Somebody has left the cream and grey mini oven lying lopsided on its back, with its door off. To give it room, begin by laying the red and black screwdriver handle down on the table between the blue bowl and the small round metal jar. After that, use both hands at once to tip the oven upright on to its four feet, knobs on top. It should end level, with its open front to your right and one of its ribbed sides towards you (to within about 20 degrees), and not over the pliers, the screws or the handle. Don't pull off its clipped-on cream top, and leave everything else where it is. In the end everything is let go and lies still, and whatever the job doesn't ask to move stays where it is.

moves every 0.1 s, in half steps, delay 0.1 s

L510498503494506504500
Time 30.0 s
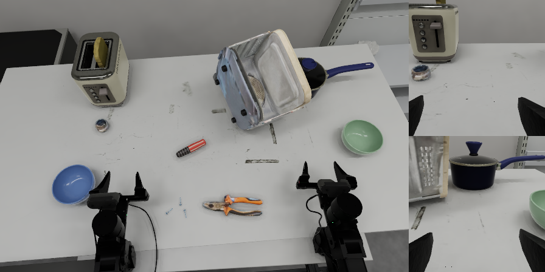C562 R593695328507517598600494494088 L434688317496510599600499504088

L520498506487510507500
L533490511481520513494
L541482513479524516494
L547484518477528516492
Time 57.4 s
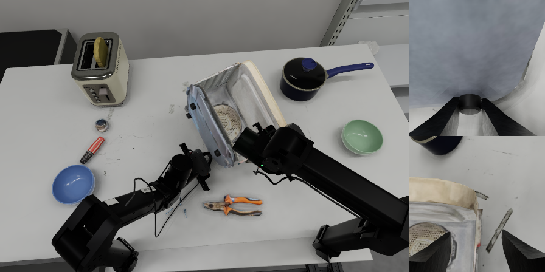C562 R549666330529576557550539423051 L502701338558545568545552427021

R500506496494504498500 L510494499
R502506494 L510494499
R502504494 L510494499
R502504494 L508494499
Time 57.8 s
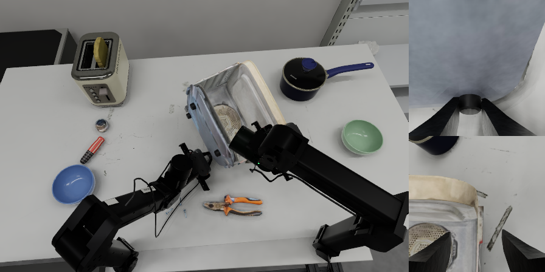C562 R548666330530577556549539422051 L502701338558545568545552427021

R504506496 L510494499
R502506496 L510494497
R502504498 L510494499
R502502498 L508494499
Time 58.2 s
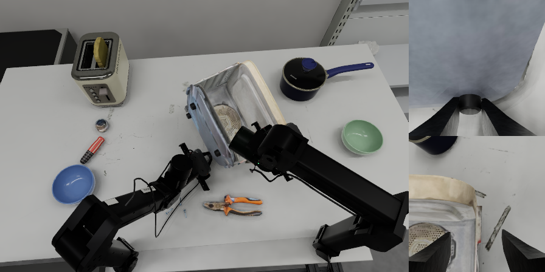C562 R549666329531577555549537421051 L502701338558545568545552427021

L510494497
L510494499
L510494499
L510494499
L508494499
R498504500 L507494491
R496508500 L503494482
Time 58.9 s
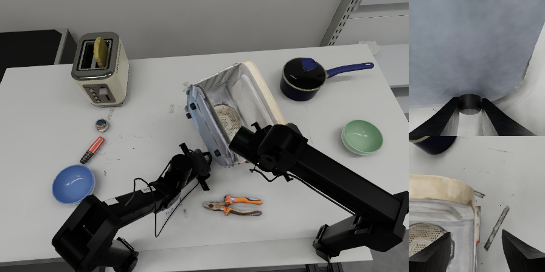C562 R549667329531578555549536421051 L502701338558545568545552427021

R488512495500500502500 L502494478
R483514493500498504500 L498496474500504498490
R479518490500498506500 L498496472
R479518490 L498494472500504498490
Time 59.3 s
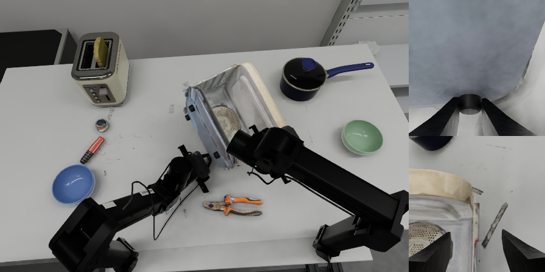C562 R547670328530578554549536421051 L501701335558545568545552428021

R477518490500500506500 L498494474
R479520490 L500494474498504498490
R479520490500500504500 L500494474
R479518490500500504500 L500496474
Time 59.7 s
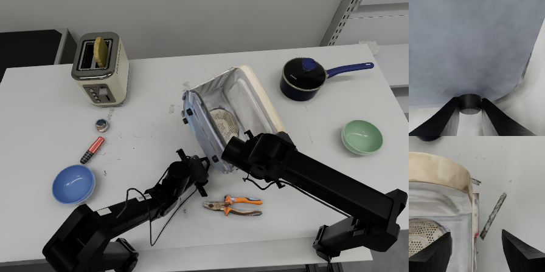C562 R543674326529579554549536421051 L499701332557545569546552428021

R481516492500500506500 L500496478500504496490
R482516495 L502496480
R486510497 L505494484
R490506499500498502486 L505494492
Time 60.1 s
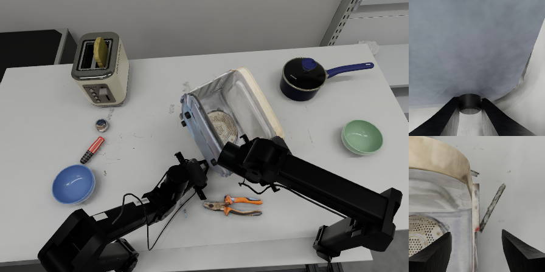C562 R540676324527580553548537420051 L499701330556545569546552428021

R494504500500500500486 L504496500
R494506500500500500492 L504498504
R494506500 L503498508
R496502502 L504498506
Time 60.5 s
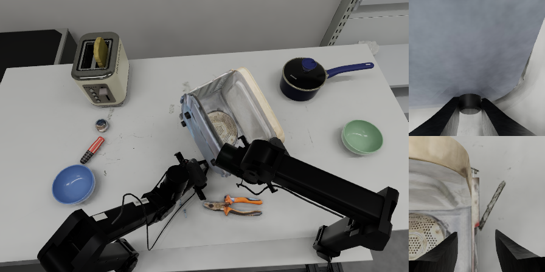C562 R540677324527580553548536420037 L499701330558544568546551427021

R496502502502500502464 L504496506500502500522
R498500500500500502464 L504498506500502500522
R498500500500500500479 L502498504500502500517
R503502492
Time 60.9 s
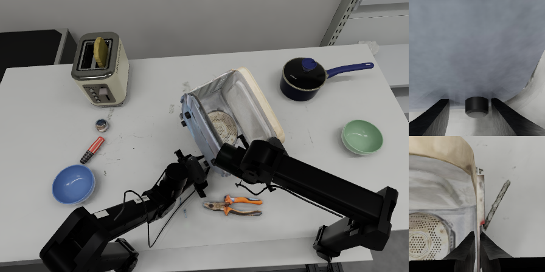C562 R539677326526579555548539421003 L499701332558544569547552428042

R503502492 L502502496
R503502492 L502502496
R503502492
R503502492
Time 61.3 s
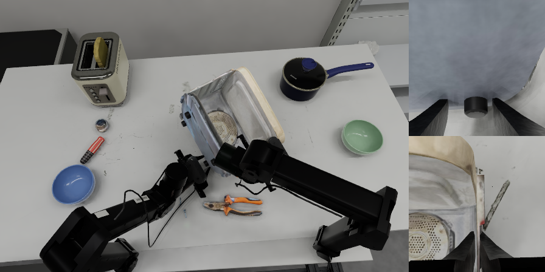C562 R539677326527579555548538421003 L499701332559544568546551427042

R504502494
R504502494
R502502494
R502502494
R504502494
R504502494
R502502494
R502502494
R504502494 L487490493
R504502494 L473480486
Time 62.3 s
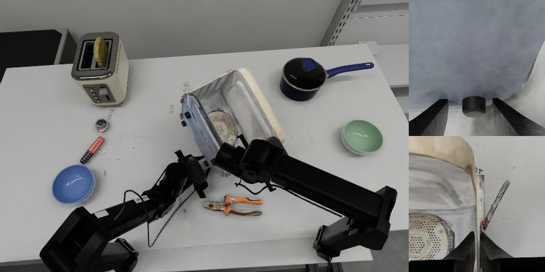C562 R539677326527579555548538421003 L498700332559544568546551427042

R502502494 L454476476498500498500
R502502494 L440480471494498498500
R502498500496498498498 L435492489491500491500
R502494504494496498498 L433508509487502485500
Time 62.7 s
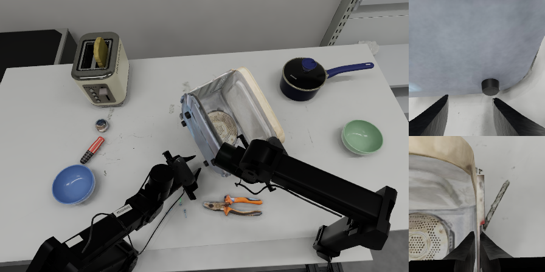C562 R539677326527580554548538421003 L488694329560541568549549428042

R500494504496496496498 L455512508491502487500
R499488514496492494498 L459504509493502485493
R498482522495486490498 L444500518493500483493
R498484520497486490498 L457500513493500487495
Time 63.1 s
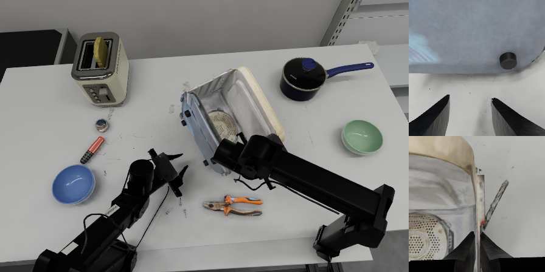C562 R539676327527582551549534420003 L476695333562539567555539426036

R496484522497482488498 L461500513493504485488
R496482528497480488498 L446498520493502481489
R496486524497482490498 L459494517495500486494
R496486528499480490498 L462488519497502484489
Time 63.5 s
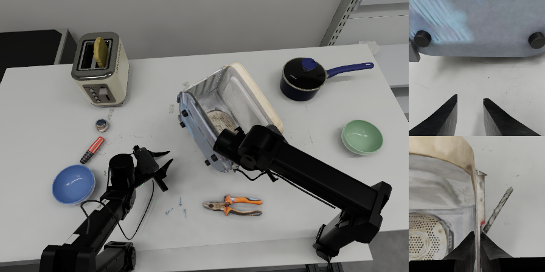C562 R539673330528582550556529422003 L467695336566536566559531425025

R495484532497478490498 L450490528496502480489
R494488528499480490498 L460494521495502484494
R494488530499480490498 L466490525495504484492
R493486538499476490498 L457490539494504479493
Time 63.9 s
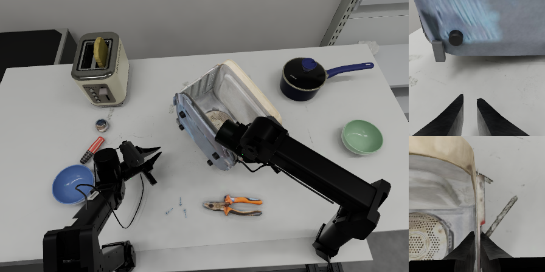C562 R540671334528582551564523427003 L459693341570531565561523424009

R491490531501478492498 L466494529495502486500
R491492533501476492498 L471494532495504484495
R491490539501474492498 L466494545496508480495
R489492535500478494498 L471498538495504486500
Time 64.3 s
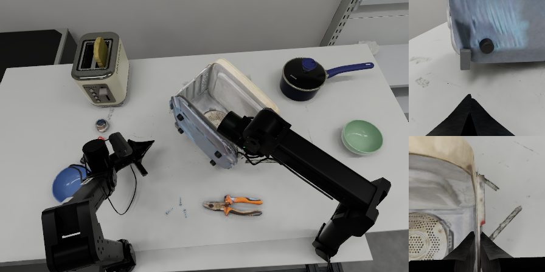C562 R540668338527581552573518434003 L451692349574524563562513422000

R487492537502474494498 L477502538495506486500
R486490545503470492498 L474506550493510481500
R483494539502474494498 L477510540493508485500
R483494541504472494498 L475518536495508486500
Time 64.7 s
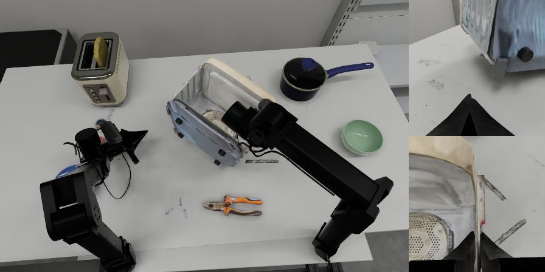C562 R541667343524581553581514443003 L445692358578519560560506420000

R482492549504466494498 L471526542493512481500
R481494543504470496498 L476524530493508485500
R478496546504466496498 L491512509496504494500
R476494554504458494498 L502504500
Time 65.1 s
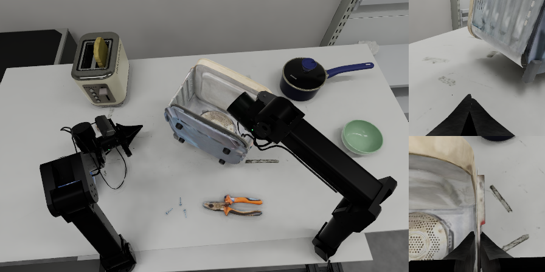C562 R541665348519580557589510456003 L441695364582514556556500417000

R471494560506450494498 L502506500
R469494562506448494498 L502506500
R465494559508448495498 L502508498
R461496557508448497498 L502508498
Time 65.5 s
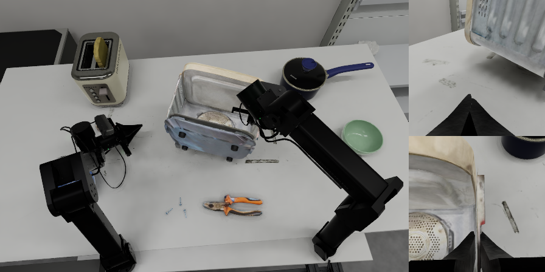C562 R541663357508579561598505482003 L441695364582514556556500417000

R460498555510448499498 L502506498
R458498553510446501498 L502504498
R454498551510446501498
R450500546510446503498
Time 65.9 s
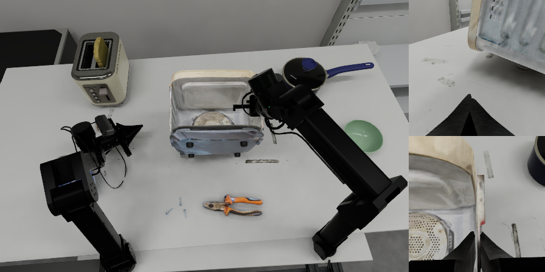C562 R539662365493577564600501509003 L441696364582514555556499417000

R448500544510446505498
R447502542512446505498
R445502538511446507498
R443502536511446509498
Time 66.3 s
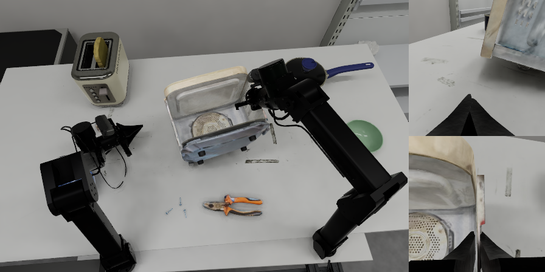C562 R536661371477574563593498537003 L441696364582514555556499417000

R441504533509446511498
R439504529509444511498
R440504525509442513498
R438504521509440513498
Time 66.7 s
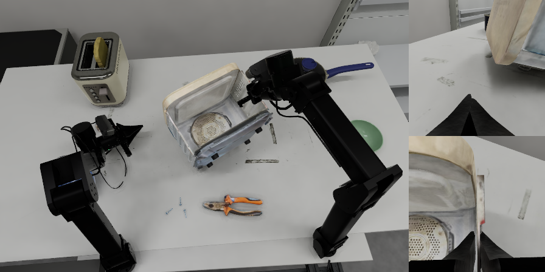C562 R532661378460571558581498559003 L441696364582514555556499417000

R440504517511440515498
R445504512511442515498
R456504504507458511498
R462506503505464510498
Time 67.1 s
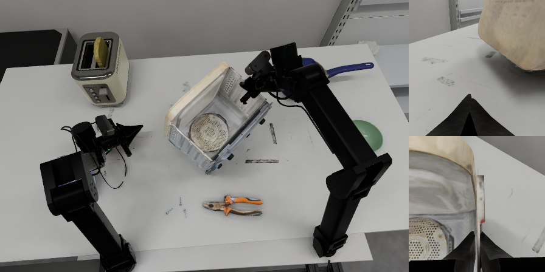C562 R527661383441565548563499578003 L441696364582514555556499417000

R465508505503466510498
R467508505503464510498
R472508504501470508498
R480512504501476510498
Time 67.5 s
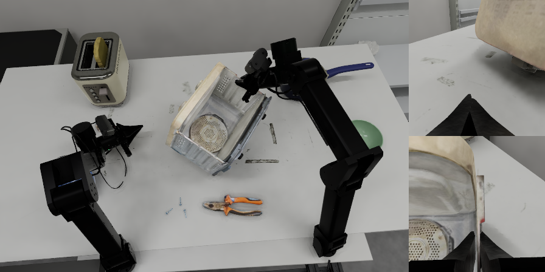C562 R524661384432562539549499587003 L441696364582514555556499417000

R487516507501478512498
R491518509499478514498
R489516507499486510498
R488514503500492506498
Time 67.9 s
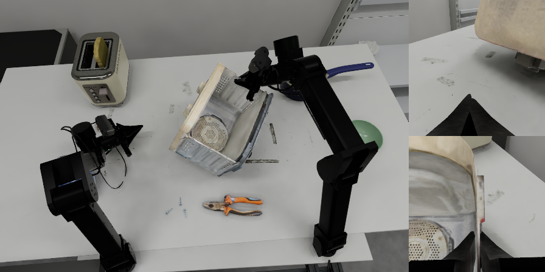C562 R524662386424557532540502592003 L441696364582514555556499417000

R488512501
R488512501
R488514501
R488514501
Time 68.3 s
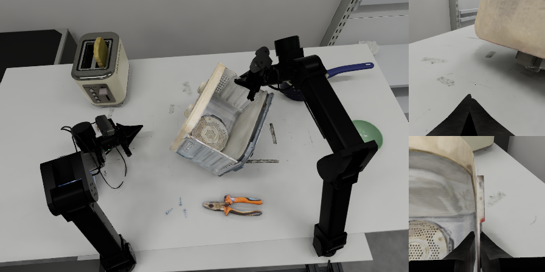C562 R524662386424556532539502592003 L441696364582514555556499417000

R490512501
R492512499
R494512500
R496512500
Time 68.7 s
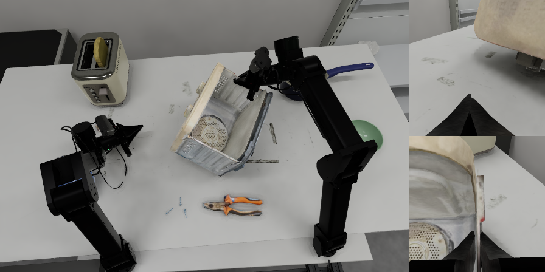C562 R523662386423555532538501592003 L441696364582514555556499417000

R496512500
R496512500
R498510500
R498510500
R498512498
R500512498
R500512498
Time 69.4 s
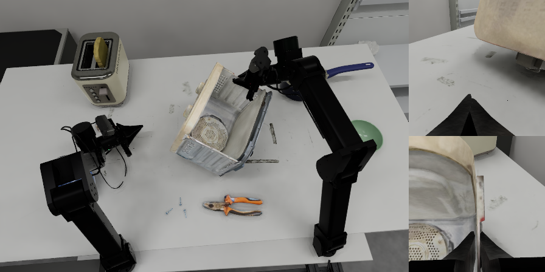C562 R522661386422554531538501593003 L441696364582514555556499417000

R500512498
R502510498498498500498
R504510496500494502498
R504508496502488506498
R504506496501484508498
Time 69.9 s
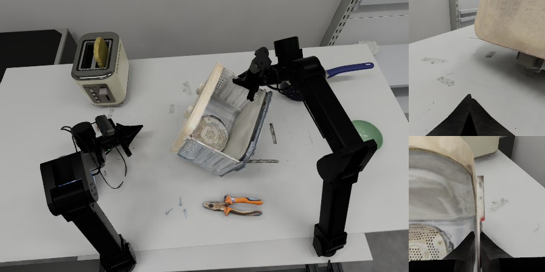C562 R522661386419552529534500594003 L441696364582514555556499417000

R504506498501482508498
R504506498501482508498
R508506497503486510498
R514504497503488512498
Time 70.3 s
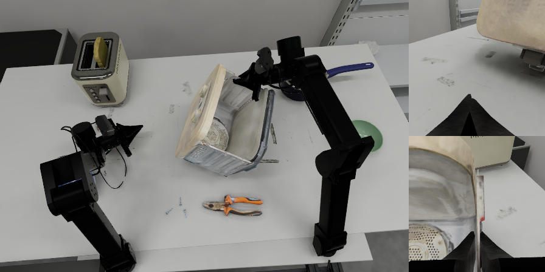C562 R523661385413545520523500597003 L441696364582514555556499417000

R512506499502494506498
R506504500
hold
hold
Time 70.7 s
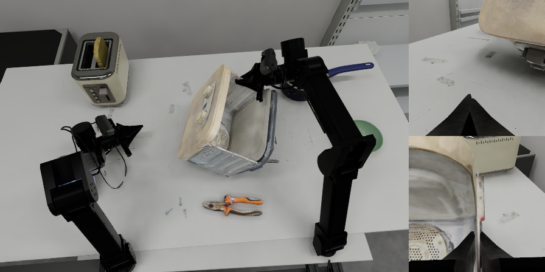C562 R524662385411542518520500598003 L441696364582514555556499417000

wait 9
R492504499500496498498
R484504501500492498498
R480502500500490500498
R480502500500490502498
R484504499500492502498
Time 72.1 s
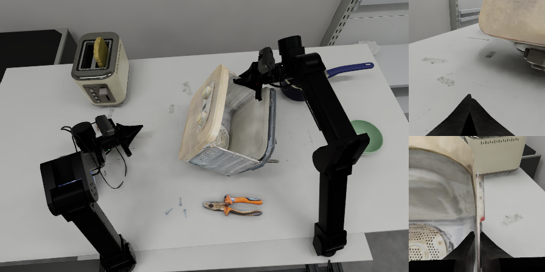C562 R522662386410542514515500599003 L441696364582514555556499417000

R486504499500494502498
R488504499500496500532
R488504497500498500532
R494494506506500500522
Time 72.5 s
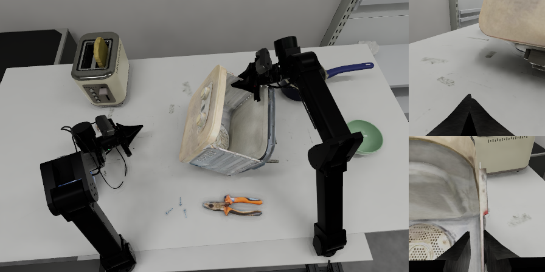C562 R519666383410543506511508599030 L441696364582514555556499417000

R500500500500500500500
R500500500500500500500
R502494502
R502494504
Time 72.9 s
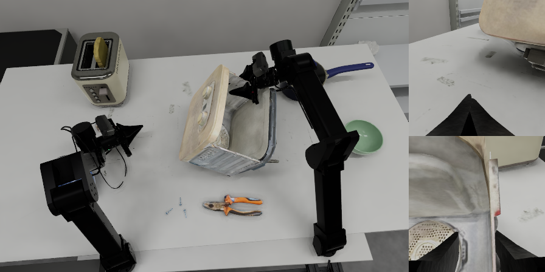C562 R519667382410543504510510599035 L441696364582514555556499417000

R502494504
R507488507
R513480509
R525466512506506504500
R539452517507508507500
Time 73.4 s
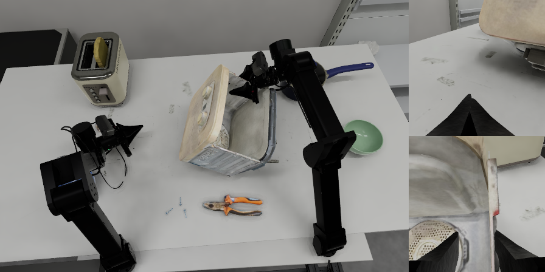C562 R520667382410544503509513599035 L441696364582514555556499417000

R555434514511506511504
R563426511515506515500
R549448514515504511500
R540448499518506501500
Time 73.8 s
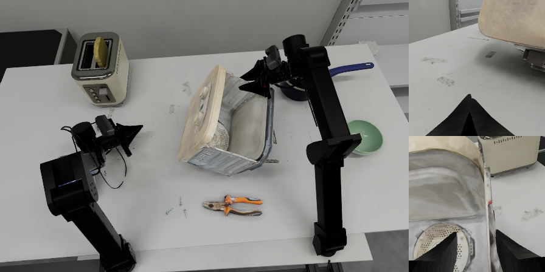C562 R528658382408538504511516598038 L441696364582514555556499417000

R540440479518506495500
R538438477521506494500
R527448468521508484506 L510500503502504500500
R515464457518508473506 L521502508504508498500
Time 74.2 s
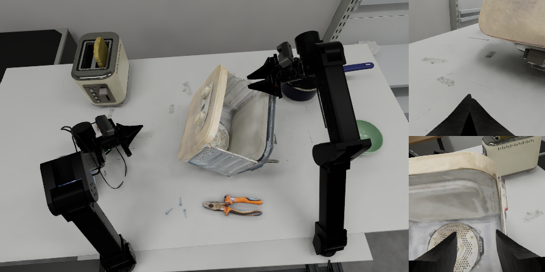C562 R533651374409542504512516598041 L442696364583514555555499417000

R507468460518506473500 L523500508506508498500
R501474456518506473500 L531496513508512499500
R504484452516508469500 L539496515510516499500
R507478462520508474500 L539498515508516497500
